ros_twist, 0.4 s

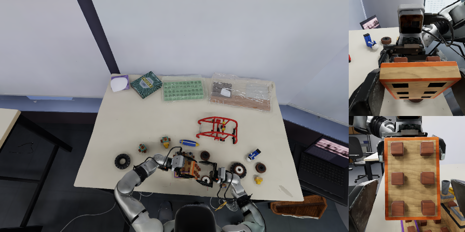R 255 -47 140, 17 96 21, 99 -17 -3, 80. L 258 -20 169, -16 -97 -18, -99 16 1, 63. Camera 71 60 1021, 48 2 -88, 4 -100 0

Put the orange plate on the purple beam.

right_twist: {linear: {x: 0.005, y: 0.025, z: 0.005}, angular: {x: 0.00, y: 0.00, z: 0.00}}
right_gripper: {position: 0.081}
left_twist: {linear: {x: 0.000, y: 0.000, z: 0.000}, angular: {x: 0.00, y: 0.00, z: 0.00}}
left_gripper: {position: 0.050}
